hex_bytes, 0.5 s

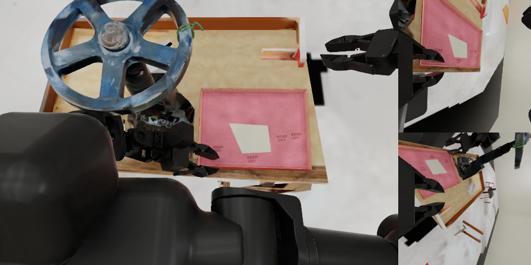R 259 643 435, -71 57 41, 49 0 87, 28. L -19 805 218, 75 66 -5, -2 -6 -100, 28. Camera 854, -6 93 35, 100 7 0

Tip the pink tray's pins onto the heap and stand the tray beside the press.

800800800800800800B1275A80C5277C49F8567AFE
